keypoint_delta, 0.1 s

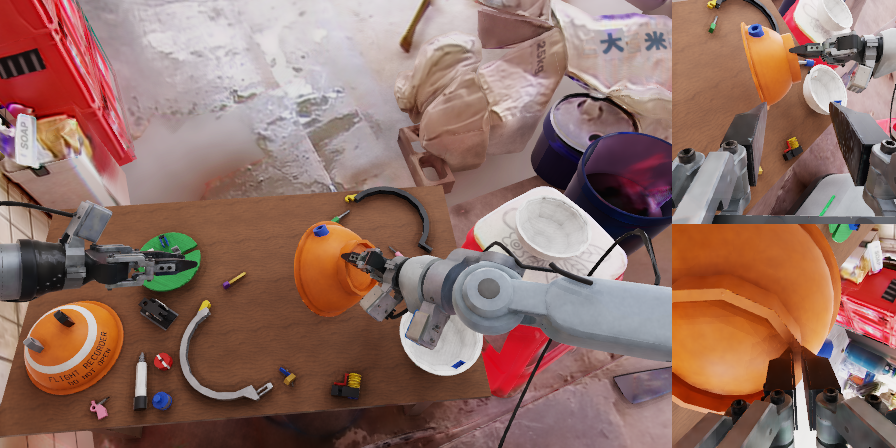R 18 744 357, -63 60 50, -63 -77 12, 6. L -213 570 268, 75 58 33, 65 -57 -49, 40. Camera 1381, 0 87 50, 100 0 0

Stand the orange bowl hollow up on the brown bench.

R511506495490487504500495503 L514520513503495492513495488
